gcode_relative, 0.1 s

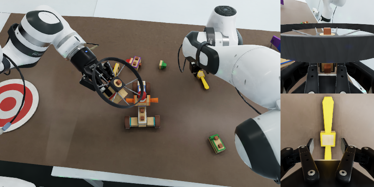R 593 -203 30, -1 1 -100, 36 -93 -1, 58. L 355 145 219, -55 -73 -41, -83 42 37, 32. Camera -7 8 859, 49 6 -87, 10 -99 -1

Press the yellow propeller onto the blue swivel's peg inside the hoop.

T1 G91 G1 X0.1 Y-0.3 Z-1.9 A0.0 B0.0 C0.0 S58.3
T2 G91 G1 X0.0 Y0.0 Z0.0 A0.0 B0.0 C0.0 S0.3
